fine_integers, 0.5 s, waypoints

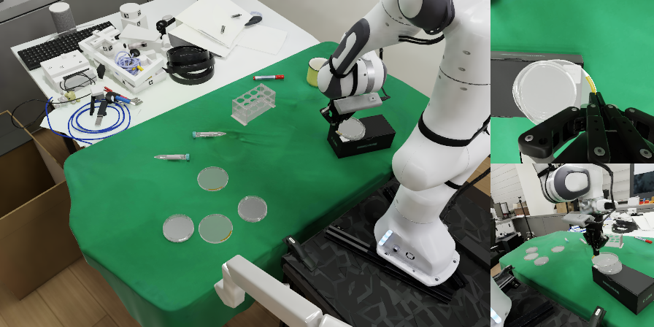R 393 -156 117, 1 0 -100, 37 93 0, 4. Camera -213 736 1053, 52 -43 -74, -63 -78 1
39279,-15553,11685,5959,30771,-36,410

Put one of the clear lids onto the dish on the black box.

39628,-15559,11381,5963,30811,-41,0
